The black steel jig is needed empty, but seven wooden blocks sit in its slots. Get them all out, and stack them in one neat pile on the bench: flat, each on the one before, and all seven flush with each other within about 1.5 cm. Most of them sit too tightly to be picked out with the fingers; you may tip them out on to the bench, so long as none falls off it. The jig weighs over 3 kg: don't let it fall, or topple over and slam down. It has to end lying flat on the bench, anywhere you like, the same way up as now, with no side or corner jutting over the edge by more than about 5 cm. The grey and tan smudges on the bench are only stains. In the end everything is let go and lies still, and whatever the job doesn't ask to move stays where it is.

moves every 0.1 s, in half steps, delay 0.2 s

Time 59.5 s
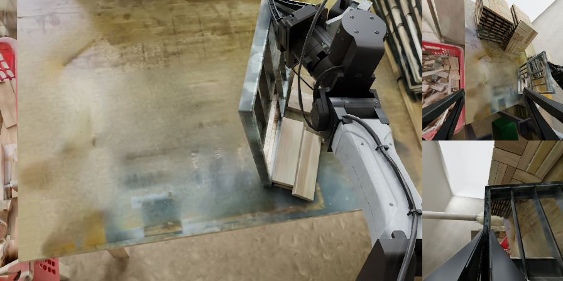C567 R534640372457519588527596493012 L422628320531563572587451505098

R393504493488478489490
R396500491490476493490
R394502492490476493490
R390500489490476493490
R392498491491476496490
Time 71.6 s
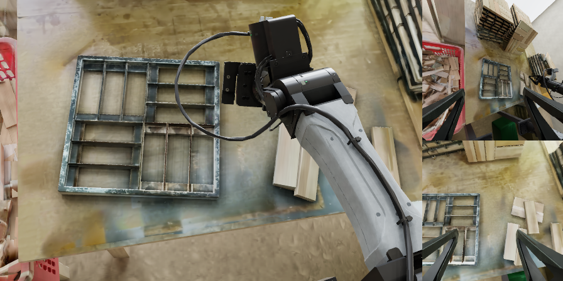C567 R537665349500581558600500500097 L422628320531563572587451505098

R560504435475490497500
R554504433474488499500
R555506431473486501500
R564500433473488501500
R549494437477490501500
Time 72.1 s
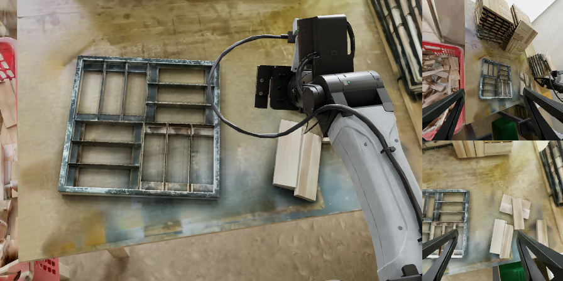C567 R554664345501585553600499500097 L422628320531563572587451505098

R531490441481486503500
R522488444482486505500
R522486447482488505500
R518486449485490504500
R510490451485488504500
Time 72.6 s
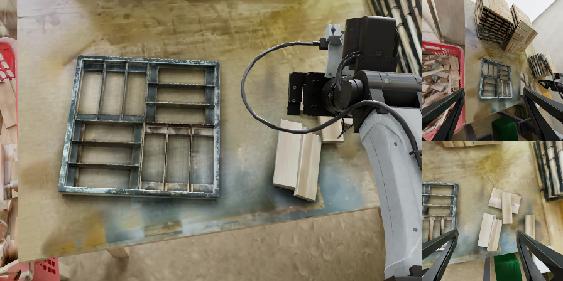C567 R564663343502587550600497501097 L422628320531563572587451505098

R505494450484490506500
R502492452484490506500
R500490454485492507500
R499492456485492507500
R500496454484492506500
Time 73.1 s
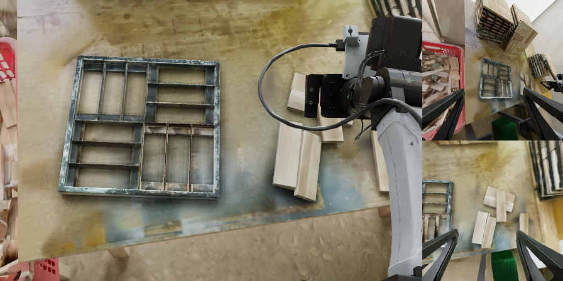C567 R569661341502587549600496503097 L422628320531563572587451505098

R494496457485492507500
R487498459485492507500
R483500459484494509500
R481500460484494509500
R481500460484494509500
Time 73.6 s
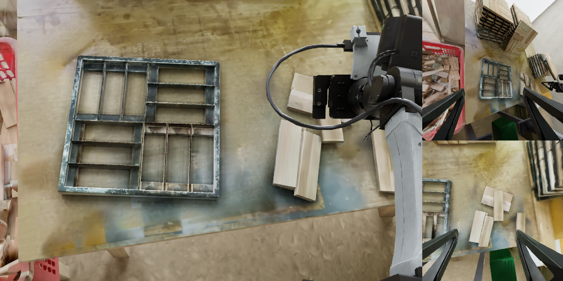C567 R571661341502587549600496503097 L422628320531563572587451505098

R483500461487494508500
R485502463485496507500
R490504466487498505500
R492502473491498503500
R495502479493500503500
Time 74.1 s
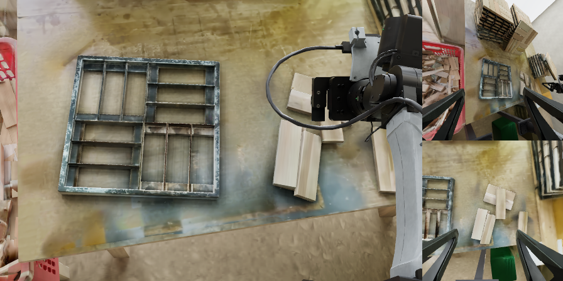C567 R569661339499589546600499506097 L422628320531563572587451505098

R498502486
R500504493
R501504498
hold
hold
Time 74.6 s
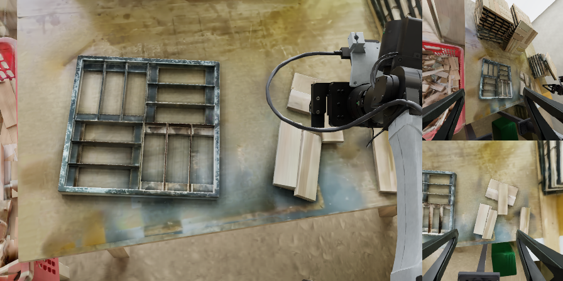C567 R568661336497590543600500506097 L422628320531563572587451505098

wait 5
R511524520491500499477
R520546538481500499477
R526562554475500497488
R529566559472498498500
R530562555473496496500
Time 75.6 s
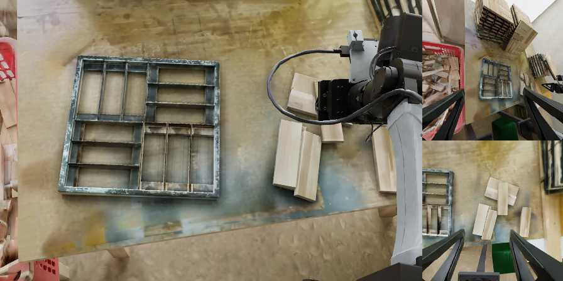C567 R570668342496594535600502505075 L422628320531563572587451505098

R532558552475496494500
R531562546470496494500
R532566542467496494500
R530564538467498494500
R523548519473498496500
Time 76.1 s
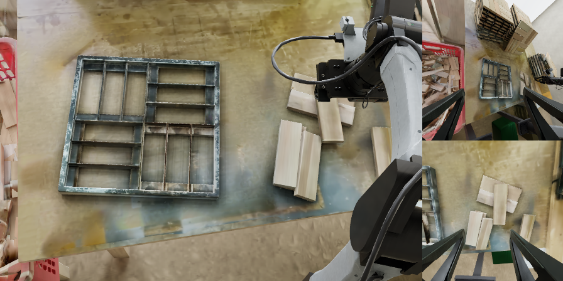C567 R575678354496598522600502506075 L422628320531563572587451505098

R519540508476498496500
R517534504478496497500
R517534507478496497500
R515538503478496497500
R512536496478498497500
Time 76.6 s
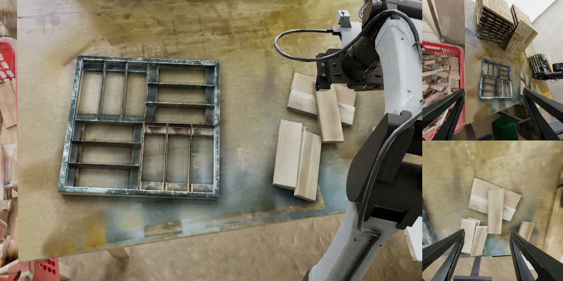C567 R578685362497599513600502506075 L422628320531563572587451505098

R510530492480498498500
R510526492482498497500
R510526492482498497500
R510526492482496497500
R509528494482496497500
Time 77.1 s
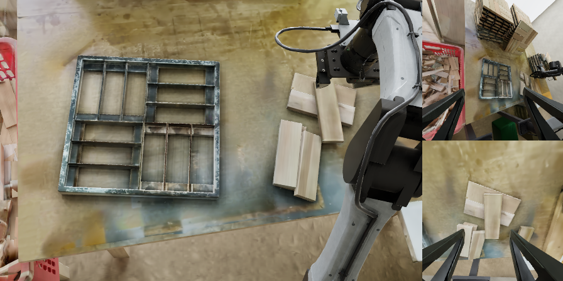C567 R580689364498600507600502506075 L422628320531563572587451505098

R508524489484496499500
R506520485484498499500
R505516482487498498500
R504514483488498496500
R504516483487498498500
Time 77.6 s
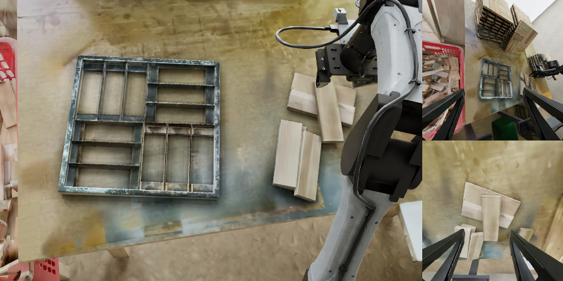C567 R581691365498600505600502506075 L422628320531563572587451505098

R504516483487498498500
R502514487491498499500
R502510490494498498500
R500504493
R500504493
